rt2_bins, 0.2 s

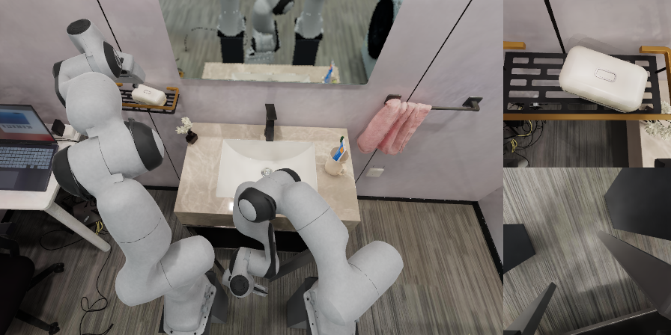R 70 60 -218, 19 -5 -98, 30 95 1, 75. L 643 548 387, 23 0 -97, 0 -100 0, 78. Camera -148 15 1136, 52 4 -85, 6 -100 -1

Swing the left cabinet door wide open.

0 128 128 128 128 129 128 13 128 128 128 128 128 128 0
